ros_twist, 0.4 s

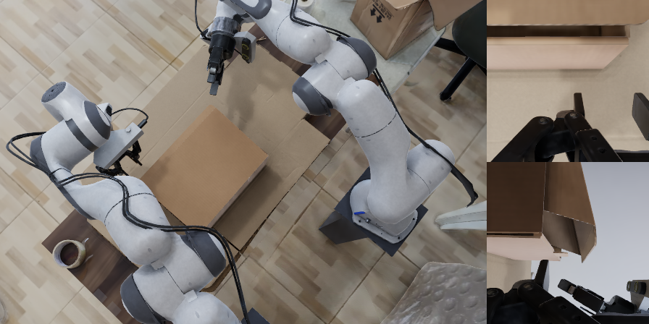R 586 -191 229, -49 87 -2, -2 2 100, 88. L 609 134 184, -45 3 -89, 1 100 3, 45. Camera 180 131 1375, 16 -18 -97, -75 -66 0

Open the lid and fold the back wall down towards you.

right_twist: {linear: {x: 0.001, y: 0.001, z: 0.000}, angular: {x: 0.00, y: 0.00, z: 0.00}}
right_gripper: {position: 0.088}
left_twist: {linear: {x: 0.000, y: 0.001, z: 0.000}, angular: {x: -0.02, y: 0.00, z: 0.01}}
left_gripper: {position: 0.045}
